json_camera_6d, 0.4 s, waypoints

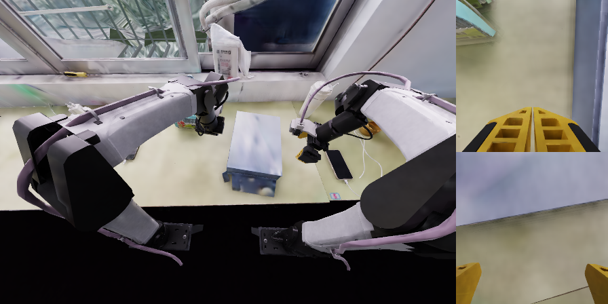R 278 -23 492, -32 37 87, 34 -81 47, 94. L -61 -86 529, 4 19 98, 98 16 -7, 0. Camera 551, 0 -48 -88
{"right": {"position": [0.278, -0.023, 0.492], "rotation": [-0.887, -0.443, -0.132, 0.337, -0.815, 0.471], "gripper": 0.094}, "left": {"position": [-0.061, -0.086, 0.529], "rotation": [0.174, -0.968, 0.183, 0.984, 0.163, -0.072], "gripper": 0.000}}

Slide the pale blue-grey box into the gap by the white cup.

{"right": {"position": [0.276, -0.022, 0.507], "rotation": [-0.918, -0.347, -0.193, 0.220, -0.848, 0.482], "gripper": 0.094}, "left": {"position": [-0.044, -0.094, 0.542], "rotation": [0.157, -0.976, 0.153, 0.986, 0.147, -0.076], "gripper": 0.000}}
